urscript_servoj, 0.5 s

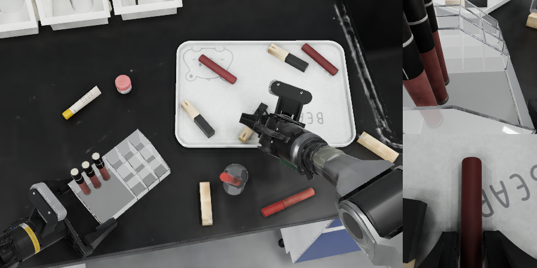R joints 21 115 -62 -42 32 86, 408 -229 20, 43 -25 -87, -50 -87 0, 17. L joints 10 118 -28 73 -63 -9, 312 167 27, 47 -78 -41, -85 -52 1, 93. Camera 0 8 968, 41 -7 -91, -17 -99 0
servoj([0.3653, 2.0147, -1.0890, -0.7404, 0.5558, 1.5068]) # right
rq_move(211) # right
servoj([0.1755, 2.0666, -0.4968, 1.2658, -1.0949, -0.1538]) # left
rq_move(13) # left

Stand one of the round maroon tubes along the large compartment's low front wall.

servoj([0.3721, 1.9734, -1.0715, -0.7574, 0.5690, 1.5231]) # right
rq_move(249) # right
rq_move(40) # left
